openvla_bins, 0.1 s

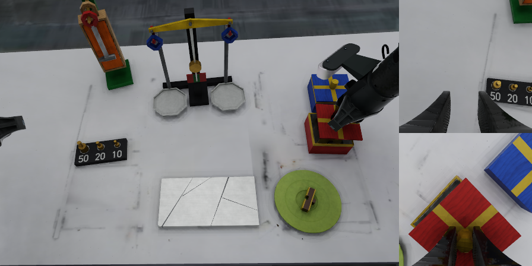R 286 -34 565, -6 37 93, 77 -57 27, 14. L -336 -4 460, -8 -10 99, 97 -23 6, 25. Camera 569, -7 -52 -85

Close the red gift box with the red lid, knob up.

126 129 129 129 128 126 0 128 128 128 128 128 128 67
